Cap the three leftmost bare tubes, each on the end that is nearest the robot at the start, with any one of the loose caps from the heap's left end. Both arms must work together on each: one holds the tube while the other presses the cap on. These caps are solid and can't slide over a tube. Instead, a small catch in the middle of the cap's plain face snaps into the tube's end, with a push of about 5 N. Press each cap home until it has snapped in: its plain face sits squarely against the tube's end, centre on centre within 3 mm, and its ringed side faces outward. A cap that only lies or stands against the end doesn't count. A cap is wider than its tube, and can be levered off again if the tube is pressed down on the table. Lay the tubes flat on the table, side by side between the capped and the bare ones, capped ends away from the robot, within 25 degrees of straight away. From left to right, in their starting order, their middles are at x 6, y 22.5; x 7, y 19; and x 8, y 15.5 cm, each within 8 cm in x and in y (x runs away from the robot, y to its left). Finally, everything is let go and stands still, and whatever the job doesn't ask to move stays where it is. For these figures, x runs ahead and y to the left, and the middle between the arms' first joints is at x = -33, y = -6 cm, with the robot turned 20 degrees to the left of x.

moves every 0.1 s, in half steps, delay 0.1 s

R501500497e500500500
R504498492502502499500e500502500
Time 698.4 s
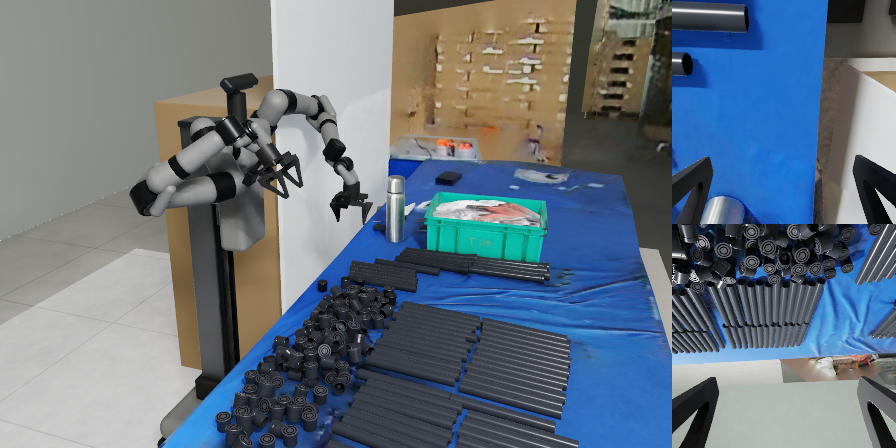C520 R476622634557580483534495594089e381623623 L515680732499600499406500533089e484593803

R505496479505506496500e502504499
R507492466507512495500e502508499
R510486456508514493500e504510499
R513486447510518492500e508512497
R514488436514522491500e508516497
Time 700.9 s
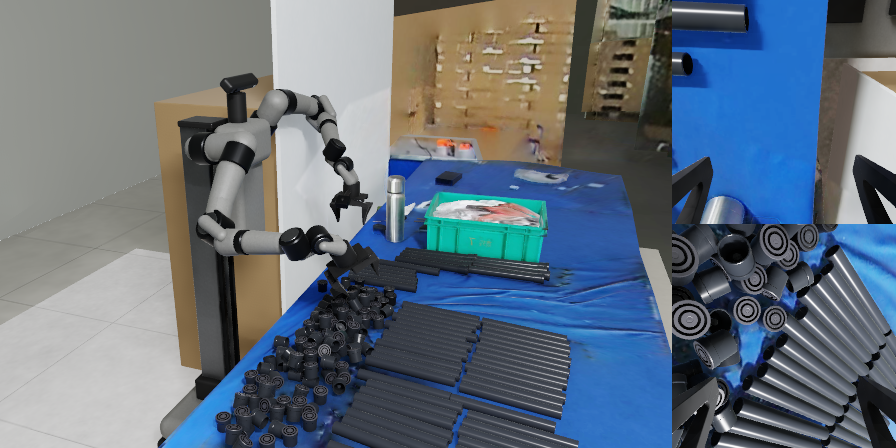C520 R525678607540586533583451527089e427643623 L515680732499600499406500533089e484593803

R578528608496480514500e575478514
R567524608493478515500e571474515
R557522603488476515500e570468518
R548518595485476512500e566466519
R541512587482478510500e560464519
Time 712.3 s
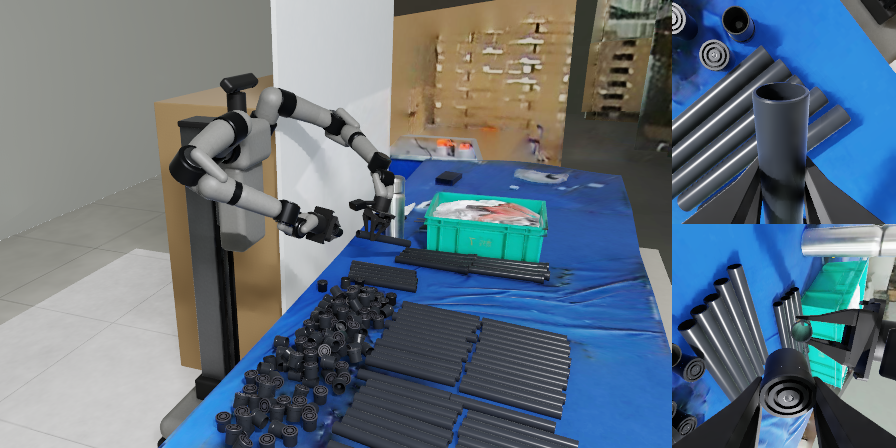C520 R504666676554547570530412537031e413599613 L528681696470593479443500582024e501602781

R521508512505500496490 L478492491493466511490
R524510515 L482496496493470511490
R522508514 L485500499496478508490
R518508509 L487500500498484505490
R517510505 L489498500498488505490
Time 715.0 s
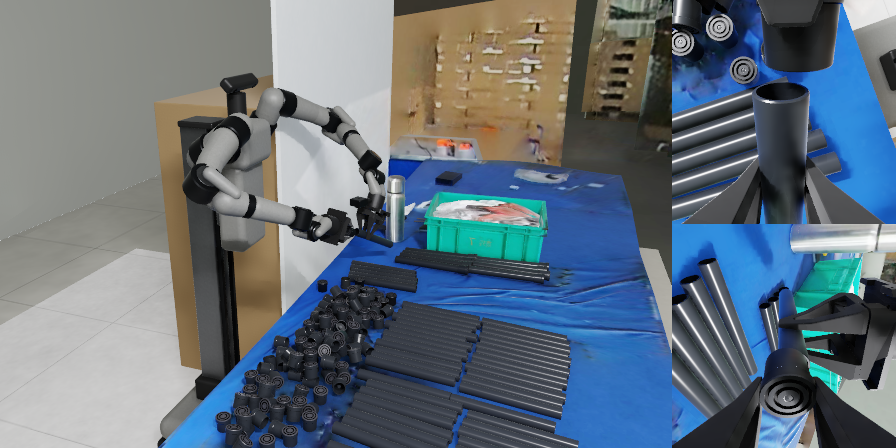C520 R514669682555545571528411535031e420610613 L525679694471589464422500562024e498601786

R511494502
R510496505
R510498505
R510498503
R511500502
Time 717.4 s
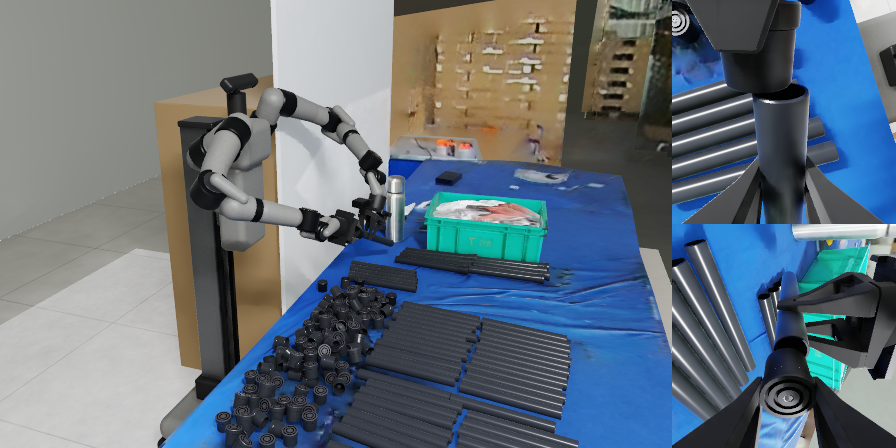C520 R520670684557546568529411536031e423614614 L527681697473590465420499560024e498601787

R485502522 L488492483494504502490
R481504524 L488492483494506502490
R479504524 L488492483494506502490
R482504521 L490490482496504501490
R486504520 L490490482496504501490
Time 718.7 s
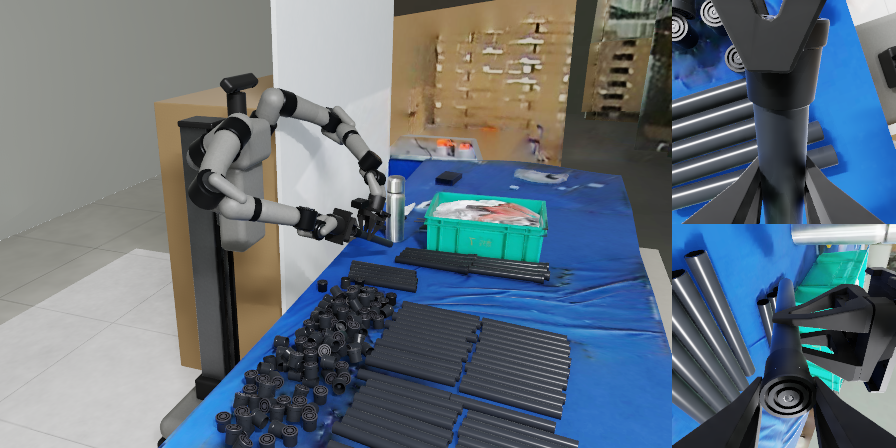C520 R518670686557546568529411536031e422614614 L526681696472589465420499561024e498601786

R488498513502496499521 L494492489
R483494506502498499515 L497494492500496500490
R487494492 L511502507508484497490
R486490479503510508500 L517506511513472495490
R486488473503520514500 L515506512515464495490
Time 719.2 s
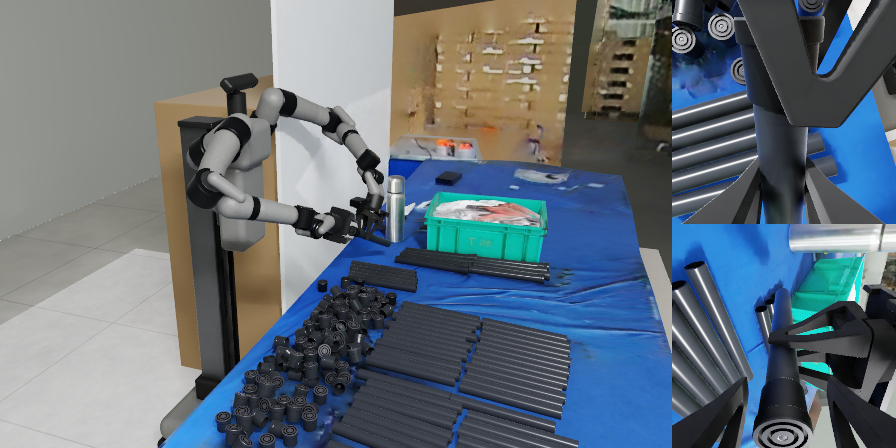C520 R516669686557545569531411533050e421612613 L525679694475590464416498554024e499601785

R491490467502526518500 L514510514516462498490
R496490459501530521500 L515510514516464498490
R502494457501532521500 L524510515516464498490
R507496459501530521500 L525512517517464500490
R511500460501530521500 L533512516515462501490
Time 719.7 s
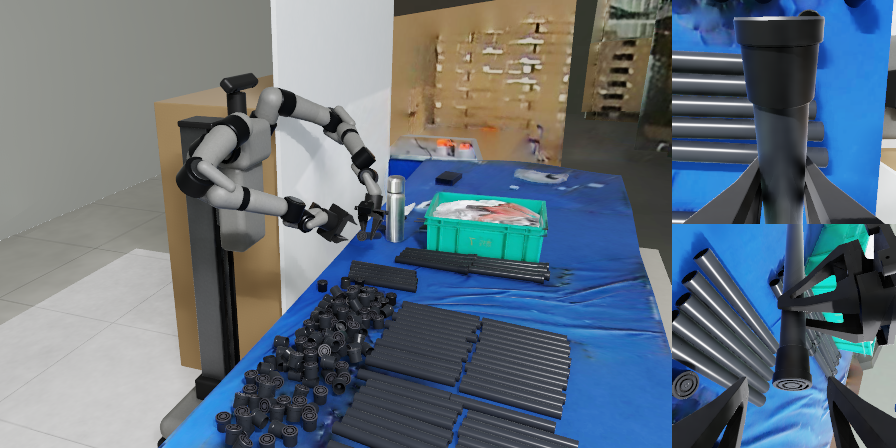C520 R515668678563555554555418519050e416605613 L528680696486595471403493525024e500602782

R515498463501530521500 L535516522516460503490
R515500465503532520500e508476504 L535522526515460505490
R518502466503530520500e514478504 L532524525515462507490
R525498468502530518500 L535524526513460508490
R528498465500532519500 L534524524513460508490
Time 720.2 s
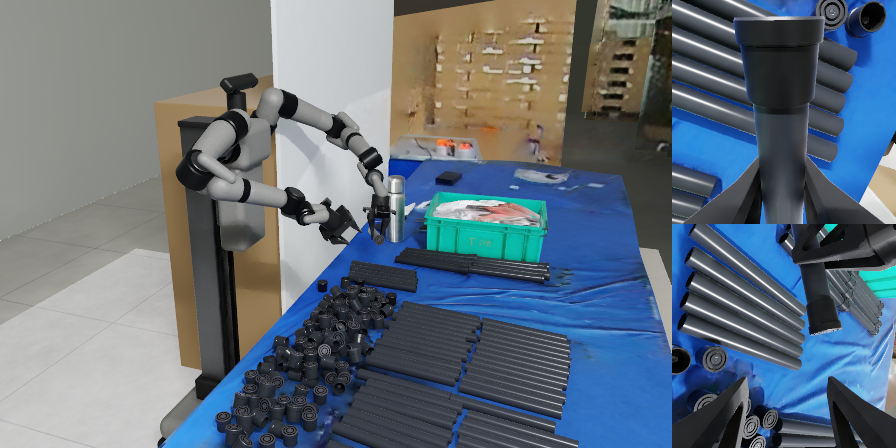C520 R519669670564567538573431498050e417601613 L537683699490597477401488491024e503607776

R525500470503530520500 L533528527512460509490
R530498470502528518500 L531530527512460511490
R531500472502530518500 L529532528510460511490
R530504470502532518500e538500506 L528534526510462511490e505526473
R529504473502530518500e541498509 L524536526508462512490e503522473
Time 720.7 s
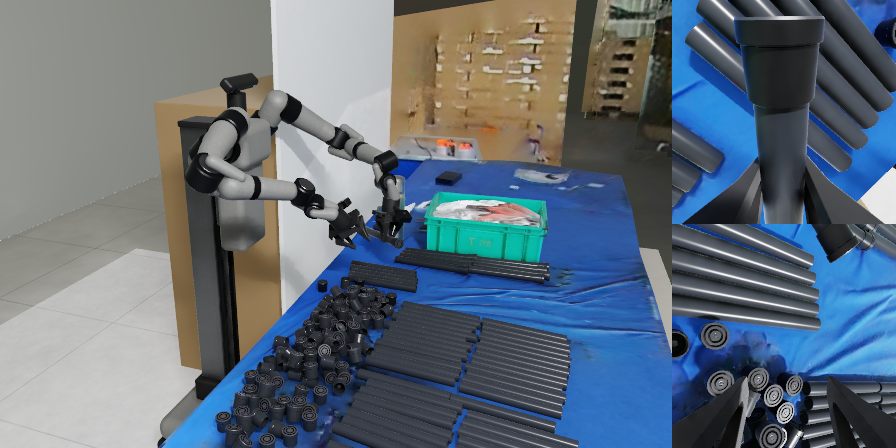C520 R524672662558578523581448474050e424604614 L545687703490598480411482457024e504617770

R529502473502530518500 L526532527508460512490
R530504477502530518500 L525528523506460511490
R531504474502530518500 L516538522507462513490
R530504477502530518500 L505548520505462515490e498528477
R530506477502530518500 L502546518503462516490e500510483
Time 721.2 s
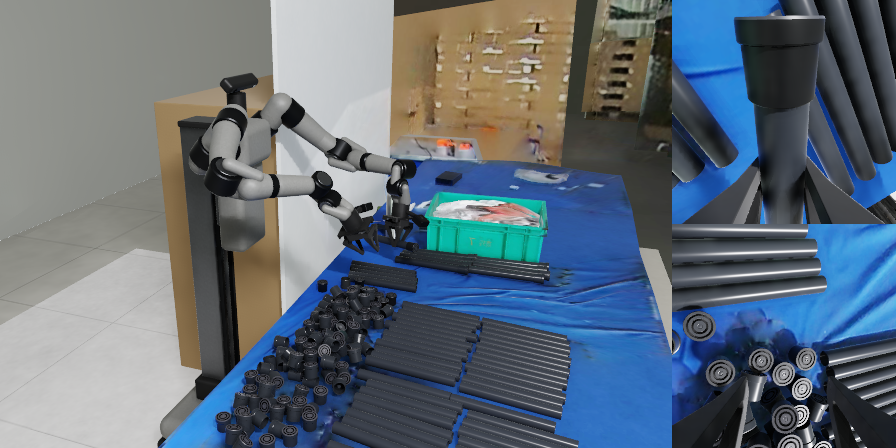C520 R530676656546588510579464451050e435607617 L551694706488597479433476429024e504623764

R531506481505530520500 L512536521503462509490
R531506481505530520500 L516530516500460506490
R531508479502530518500 L509530520502466506490
R529510481502530518500 L516518522501470504490
R528510484505530520500 L517506517502482499490
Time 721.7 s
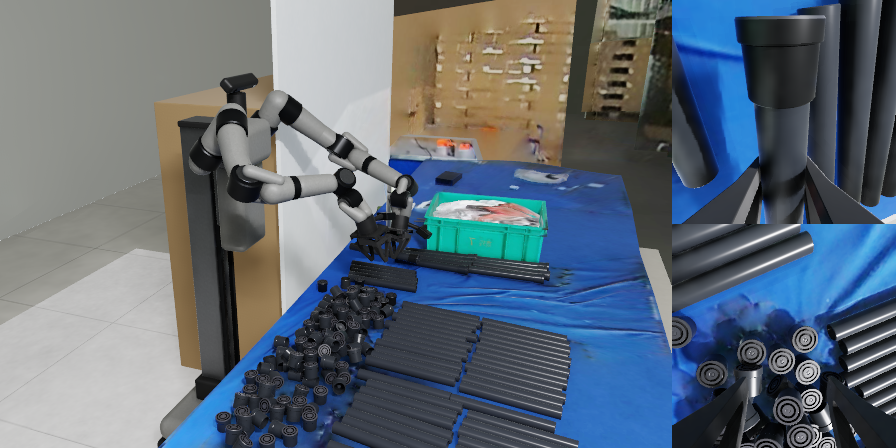C520 R536681650530595502568480429050e448612623 L553701706488596473460470413024e505618760

R529510486505530520500 L507504519504494501490
R529510486502530518500 L499506515e502474489
R528512488504530518500 L501506515e502470487
R526516489504530518500 L506500511
R523518488502530518500 L506496506
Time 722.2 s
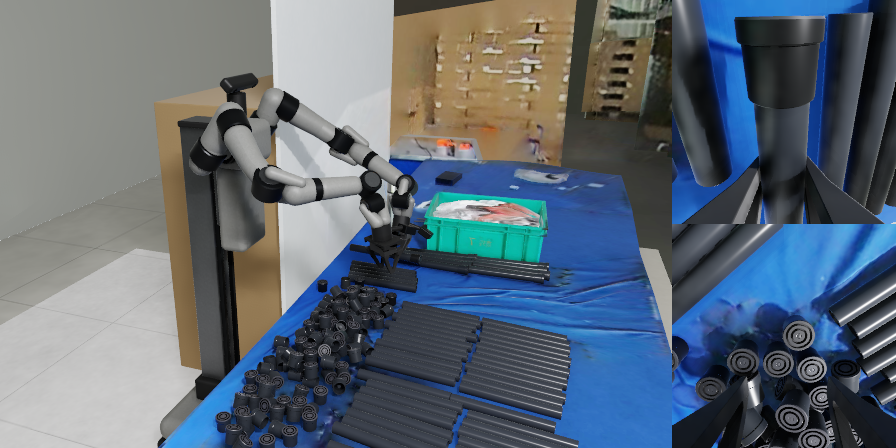C520 R541687646511599500548495412050e461615634 L554701707488596474462471412024e506613758

R517518494502528518500e556476563 L500504513
R515514499502526516500e555470566 L498504507e500472481
R515510499498512507500 L498504507e498468477
R514512504 L508494499
R506512500 L508490493
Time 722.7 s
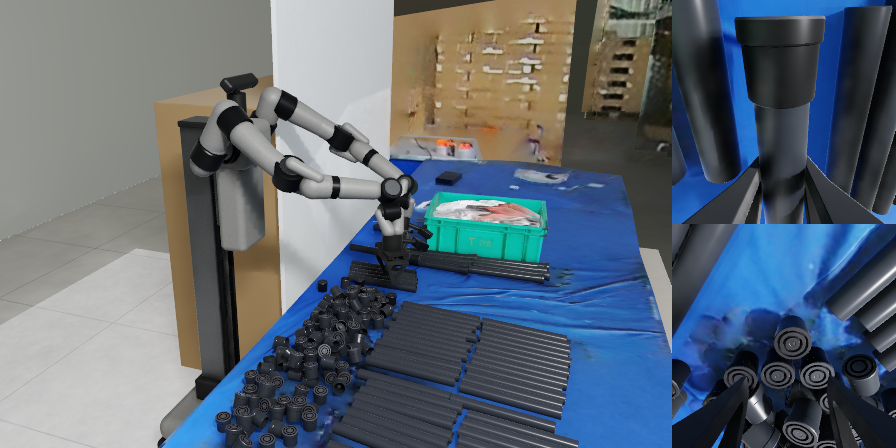C520 R544692646500600501533501406050e471612645 L554702709488596475462473412024e506610756

R501512491
R500510494 L498506505e497478480
R500510494 L499502504e496476478
R502510493e505488507 L506494500
R504512492e505486509 L504494494
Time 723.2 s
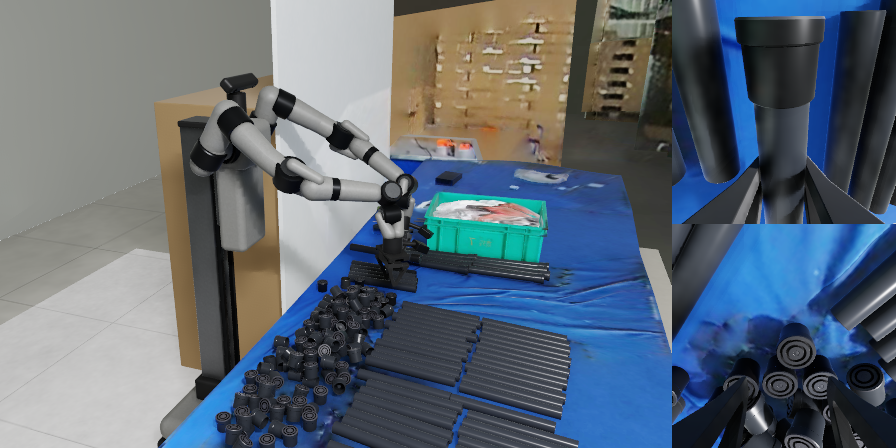C520 R543696646499600502533502406050e472613646 L554702709488596475462473412024e506608753

R503506490
R510496492 L497504503
R507496491 L499502504e497486486
R505496490 Le498486488
R505496490 L504496499
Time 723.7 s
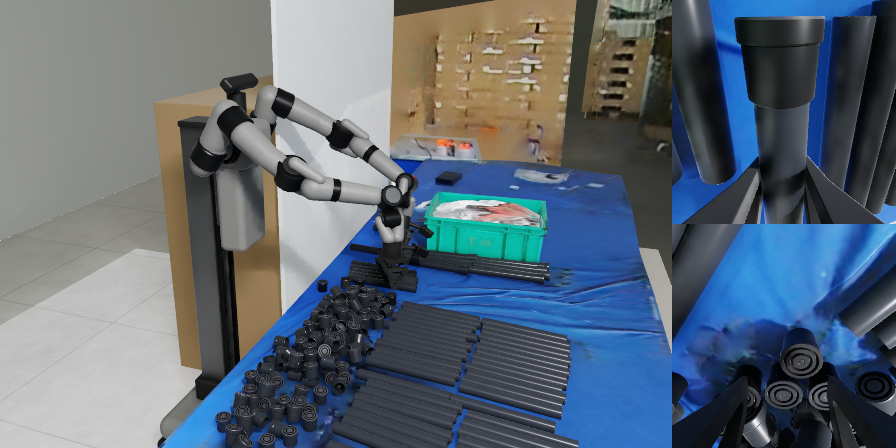C520 R543697646499600502533502406050e472613648 L553702710488596476462473412024e506607752

R505494490 L502496495
R503496490 L499502503
R504496492 L498502501
R502498495
hold
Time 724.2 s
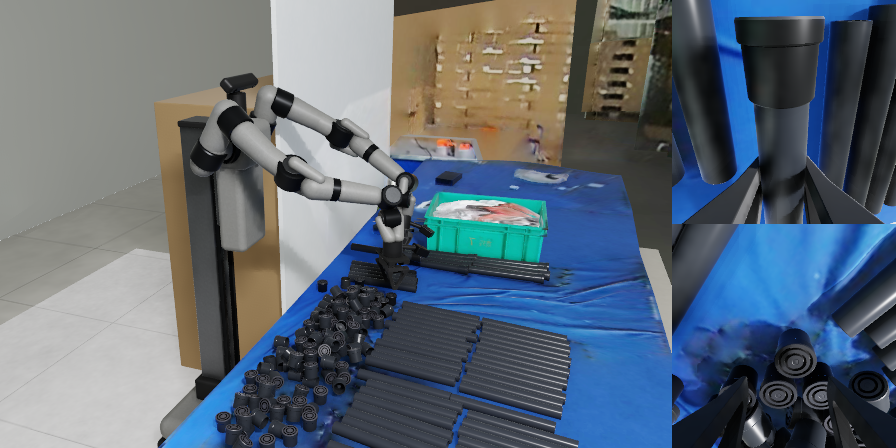C520 R544697645499600501533501405050e473612648 L554702708488596475462472412024e505606752

hold
hold
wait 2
R501522497500512500500 L500512500
R501546496500524500500 L500526500
R496558506503516501500 L498536501
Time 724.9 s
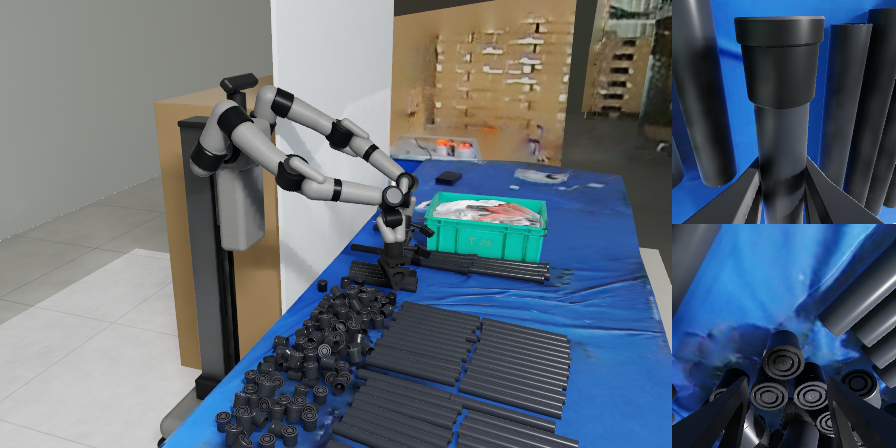C520 R545698642501600499524498403050e473613650 L555703709489596475462473412024e505607750

R489560517503504503500 L495542498
R494542513 L497532497
R499528509e510500522 L497522497
R498520507e509496520 L496514499
R499512509 L498508501
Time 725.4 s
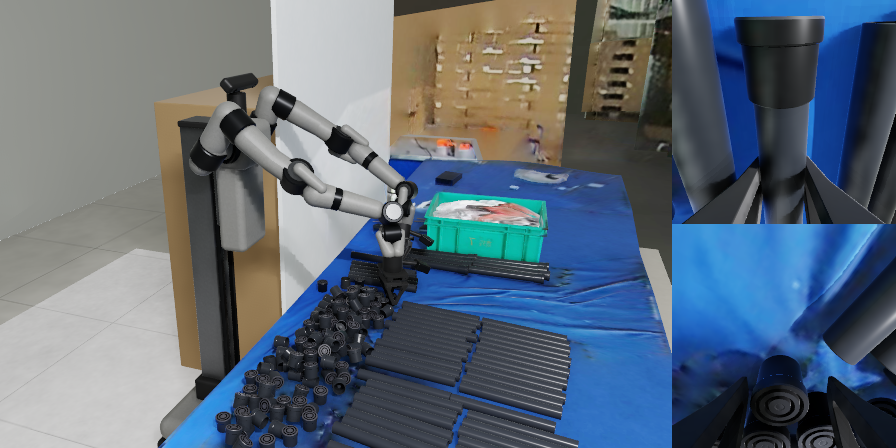C520 R543709643500600499522499402050e476617654 L554710709488596475462472412024e505610747

R503502508504500499467 L498506501502502499514
R501500508504500501467 L500504500502502499508
R499500504503500501480 L500504500500500500506
R501500504502500499488 L499504503
R501500510504500499488 L499504503
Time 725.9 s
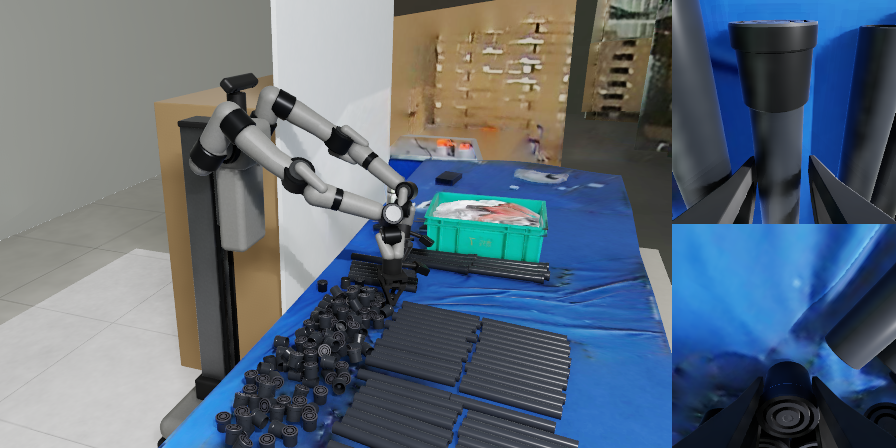C520 R543709643500600500522500402030e476616656 L554710708489596475461473412032e505611746

R500502500500500500488 L499504503
R496500495 L499498503
R498500501 L499494504
R499480503 L501476510
R500460500 L504458511
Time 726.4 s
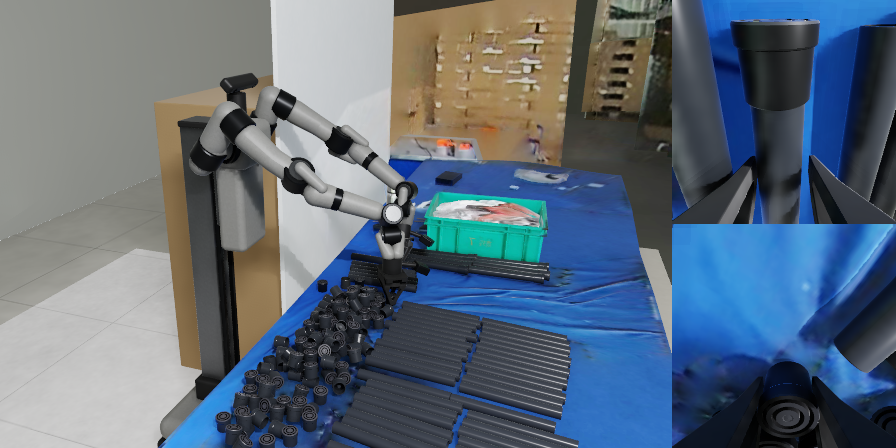C520 R543709645500600501522501402030e475616653 L553709708488596474462471412032e505609748

R501452496497488492490 L503448514504512494500
R499456490495478485490 L498448513508522493500
R483462489494474483490e446482417 L496470508507514495500e498468505
R476462485491472482490e443474422 L501486504504504499500
R475458494493470479490 L499496498
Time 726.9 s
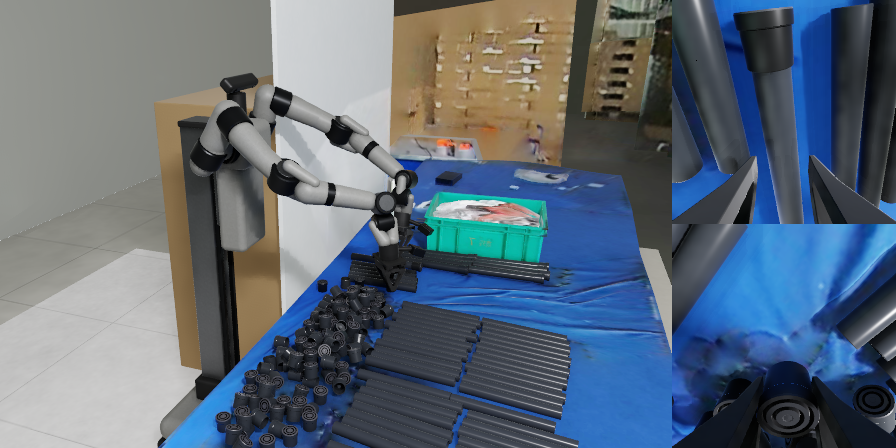C520 R542698646512599500541495409030e466612639 L554700711489597480453477415032e505603752

R476456498493470479490
R466466499493470481490 L480484498503514497500
R463470502495470479490 L462470494508528493500
R461472505495470479490 L454468491511532490500
R461472503493470479490 L459472491511530488500
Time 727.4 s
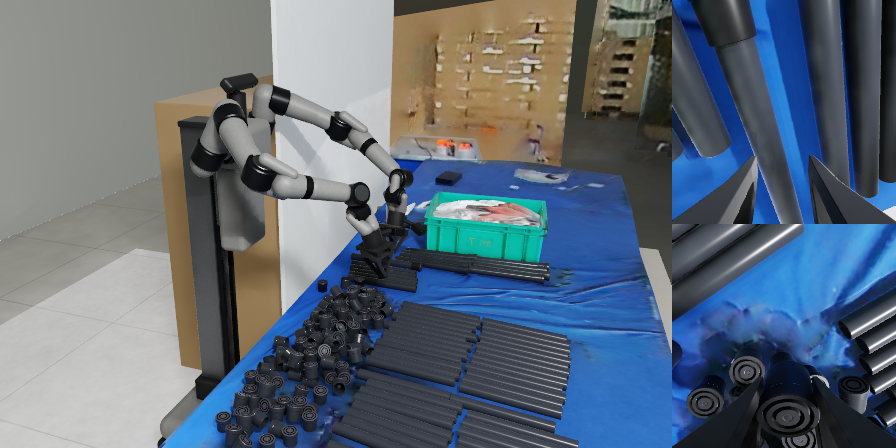C520 R536688650531595503563482424030e451605625 L547697709490598485440482422032e504598754

R460474506493470479490 L452482491511530488500
R460474508493470479490 L452488489511532488500e490460495
R458478508493470479490 L451490487511532490500e490458484
R459478510495470479490 L451488481509532490500
R457480511495470479490 L450488471507532491500
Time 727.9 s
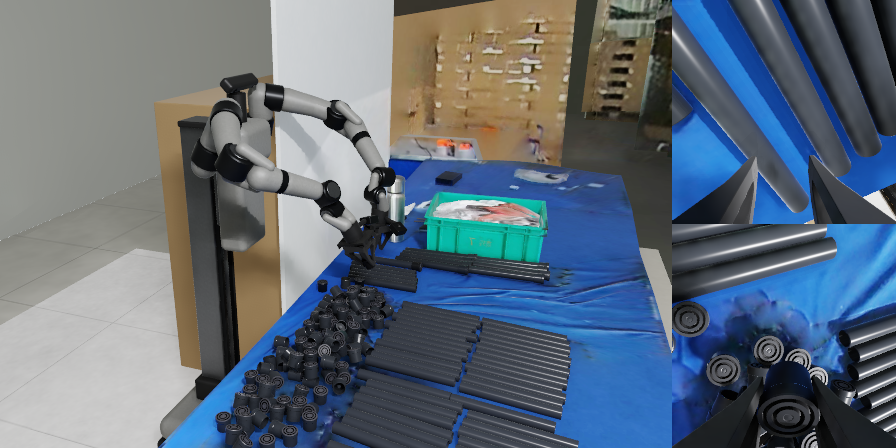C520 R526683654548587510577464447030e437596619 L534695706495600496420494441032e502590755

R457482511495470479490 L451494481509530490500
R458482513495470480490 L475498496506566492500e488464477
R458482515495470480490 L496498499502602495500e483452481
R458482515495470479490 L506490498501612497500
R457484515495470479490 L502490493499612498500
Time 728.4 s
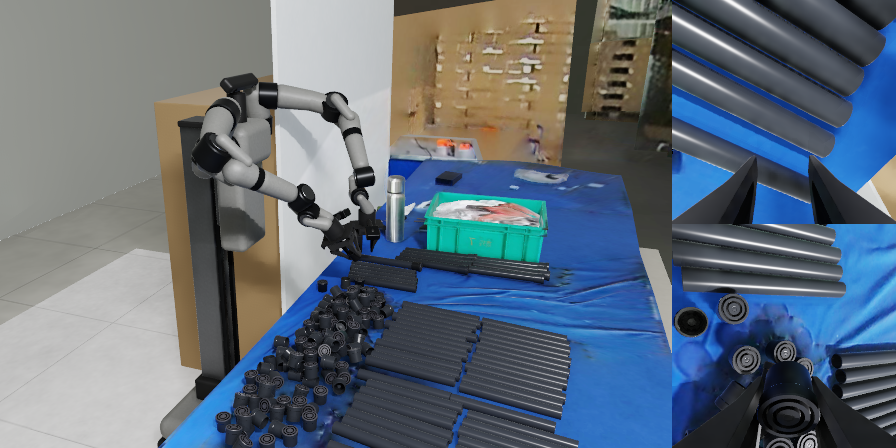C520 R516678658559578522580447472030e424590617 L528695704500600500400500504032e500582751

R457486515495472479490 L497496503502614499500
R457484517495472479490 L498496501502614499500
R456484520497470480490 L500494500502614499500e495490517
R457486517497468480490 L500494500502612499500e502502523
R459488516495470479490 L504498505500606500500
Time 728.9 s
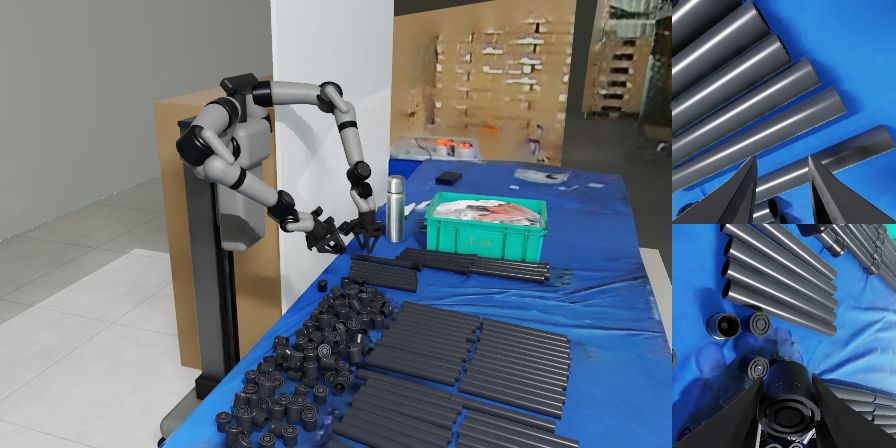C520 R505675664564567538573432497030e416586617 L527693702500600500456501590032e497576751

R461490516495474480490 L504502511502596499500
R473492507498484488490 L507502508499564498500
R480494503499488492490 L501500496498574501500e509518501
R480494505499488490490 L501500497500598500500e511522496
R484500503500492494490 L502502499498560501500
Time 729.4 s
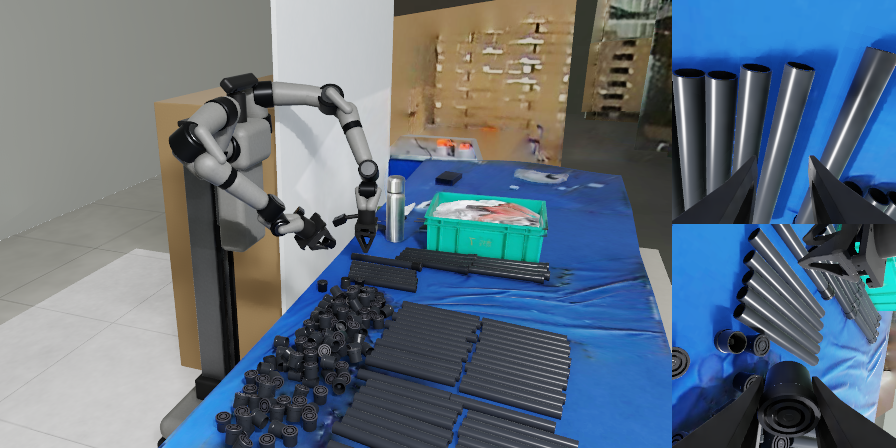C520 R498672668564560548563423512030e412584618 L527693703500600500535500594032e498578751

R493500498e488508496 L501510504500516500500
Re488508496 L499514496
R494504500 L499516498
R494506506 L504514499
R495504504 L504514499e508516510
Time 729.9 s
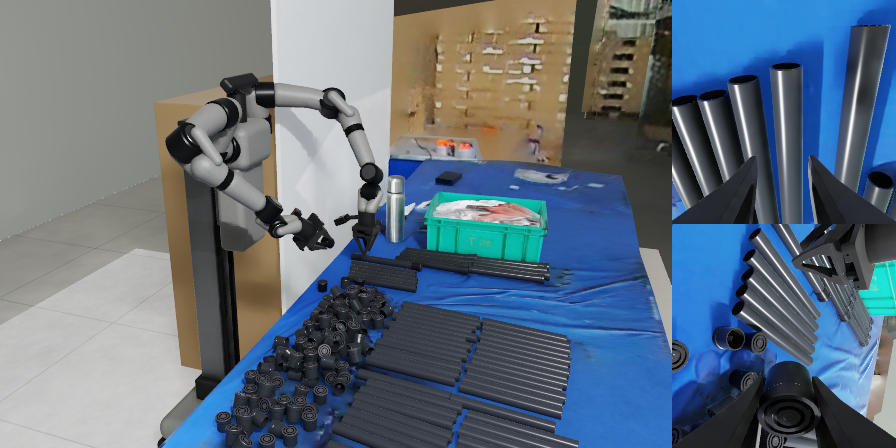C520 R498672666565559548561422513030e410585617 L527696704500600501542500591032e499581750

R497504503 L504514499e508516512
R497502503 L503512501
R497502503 L503508503
L503504501
L504500501
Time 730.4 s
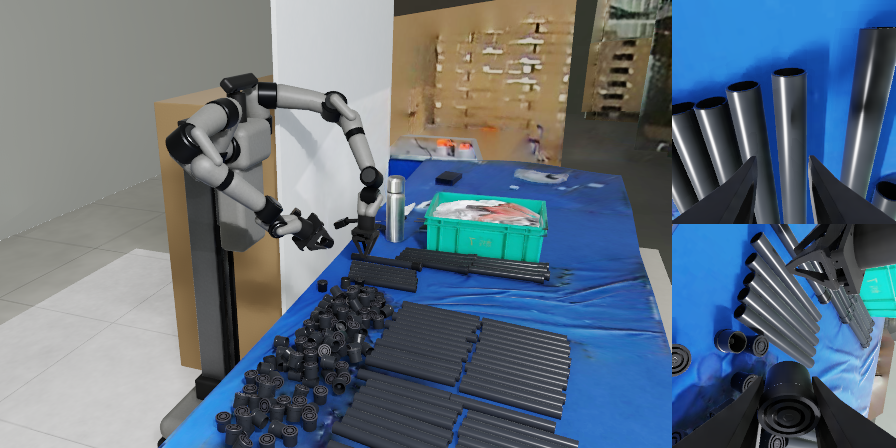C520 R498672667565559548562422512030e410585617 L527699704499600500542500591032e500584751

L504500501
L504500501
L504500501
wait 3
L505522507
L507542513500496500500
L501548510
L494542500
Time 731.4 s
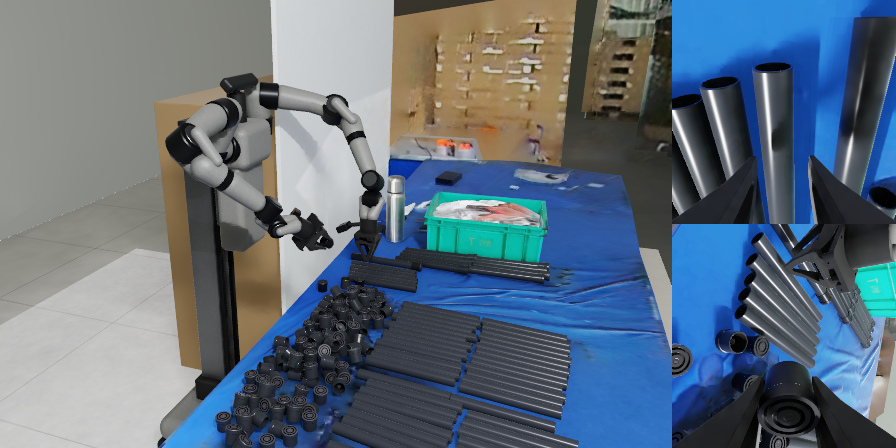C520 R498672667565559548562422512030e410585617 L529704706501600501540499592032e501587751

L495532498
L498528501
L498520501
L498516501
L497508499498502501477
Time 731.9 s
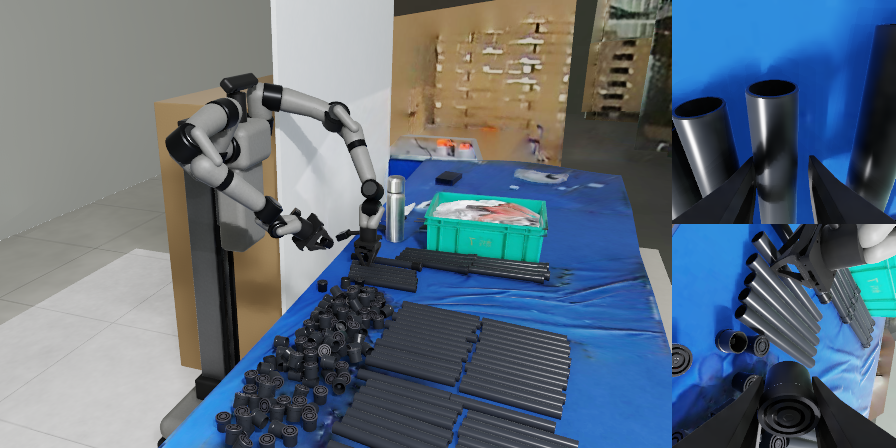C520 R498672667565559548562423512030e410585617 L529710706500600501540499592032e502592750

L497504499498502501477
L497502499500500500487
L498502501500500500487
L497502499500500500487e503506508
L498486501e500494513
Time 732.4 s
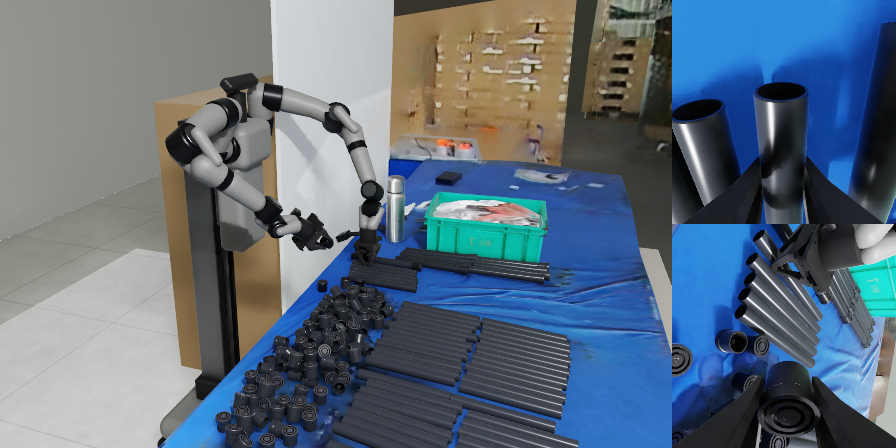C520 R498672667565559548562423512030e410585617 L529710706501600500541499591023e502592751

L496472501
R501498502499498498490 L498452501501492504490
R501494504499496496490e492508496 L501438497502484506490
R503490509498490494490e494508496 L502438493501476508490
R504488511497488492490 L497442492502468512490
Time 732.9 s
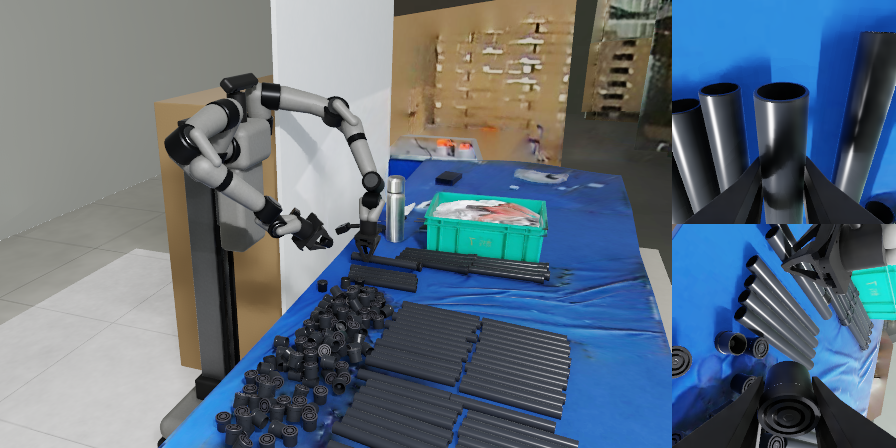C520 R498672668564558550560421515030e410586617 L529701706497600502531499595023e501587754

R507486513499486490490 L495448491503464514490
R511482513499484490490 L496450489501466515490
R514480514498484488490 L495456487500466513490
R514484510498486488490 L497458484500466513490
R517482511497486486490 L496462482498464513490
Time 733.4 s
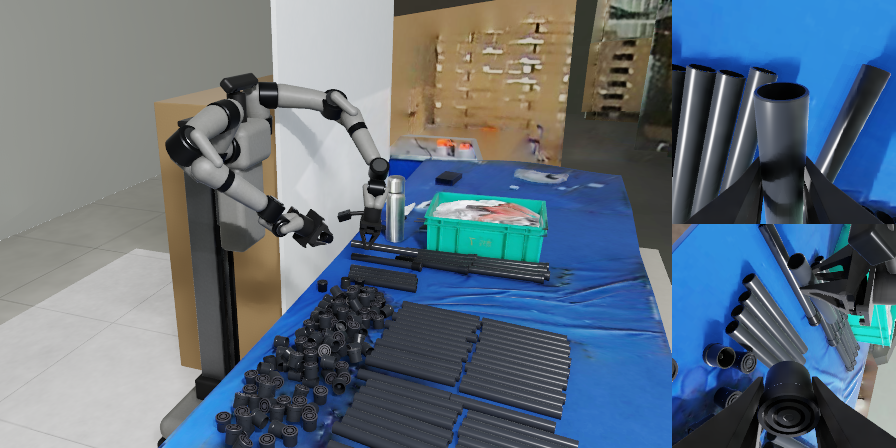C520 R498670672561556557553418523030e411587616 L527690704484599501499499600023e500582757

R519482512497486486490 L497464480496464514490
R518484515498486488490 L494468483496466514490
R521484512498486488490e511516494 L493470481496464512490
R521486512500484487490e510520492 L495472479496464512490
R513496512499486490490 L495474479496466512490
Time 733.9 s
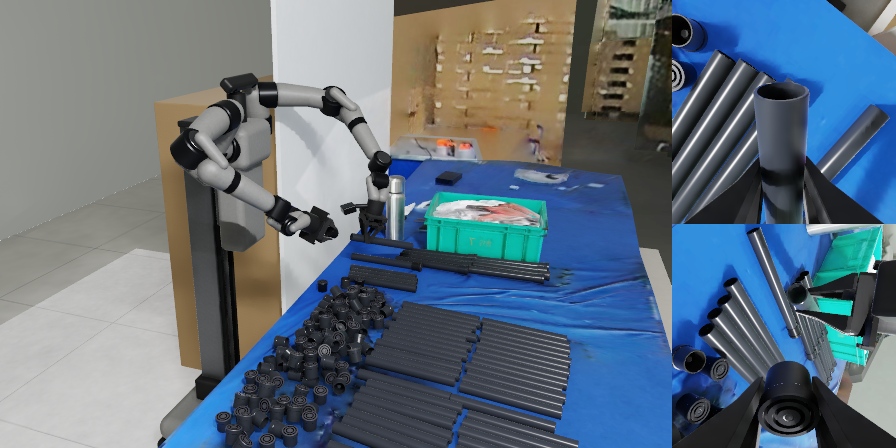C520 R503666674560551562541414531030e414589616 L526684700474596492466499594023e499580761

R508504516499486492490 L495478480494466513490
R517496513500486489490 L494480483491466512490e497502529
R521496512499484490490 L497484484491464512490e498502530
R519498512499484490490 L493488487492464513490
R525500517501490491490e517532494 L494494489491466512490
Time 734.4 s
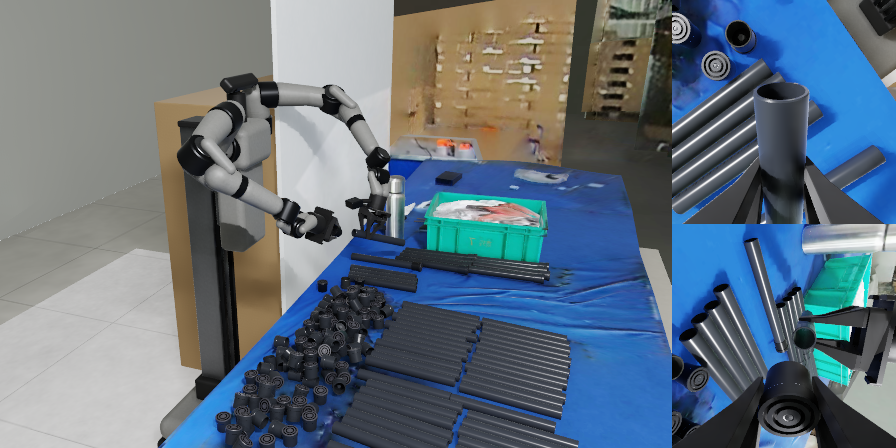C520 R505667678554548569531413537030e418593615 L526680696469593478439498579023e498579765

R527502518e513534495 L495492487488470508490
R518508515 L498492488491478505490
R512506517 L499494492493484505490
R519500510 L499494492492486503490
R520498508 L499494492494488502490
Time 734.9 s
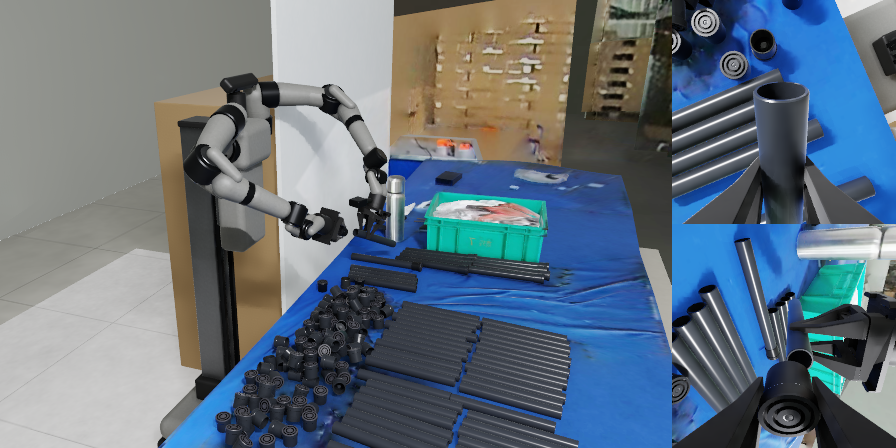C520 R509668682554547570529412536030e421598614 L525679695470590467425499566023e498580769

R518500504 L498494494495490504490
R515500501 L497496492496494501490
R513500502e499518496 L500496494
R515500501e499520496 L497496492
R509504507 L497496492
